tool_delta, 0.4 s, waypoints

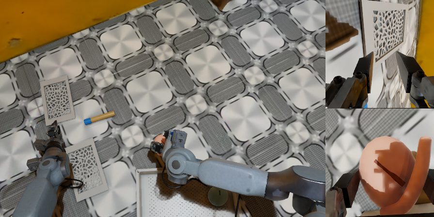R -5 1064 291, -21 88 43, 95 29 -13, 71. L -470 1096 393, -25 53 81, -15 -85 50, 30. Camera 1167, 0 92 39, 100 0 0

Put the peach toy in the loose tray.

R397569430501492502460 L432525487538499498509
